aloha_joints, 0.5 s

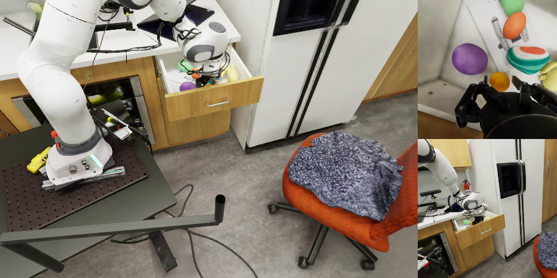R joints 11 38 2 -114 20 153 76, 579 162 14, 0 19 -98, 99 17 3, 71. Camera 84 -683 829, 32 54 -78, 86 -51 0
[0.199, 0.665, 0.033, -1.992, 0.356, 2.679, 1.318, 0.81]

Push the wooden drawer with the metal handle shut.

[0.206, 0.571, 0.012, -2.021, 0.332, 2.612, 1.350, 0.83]
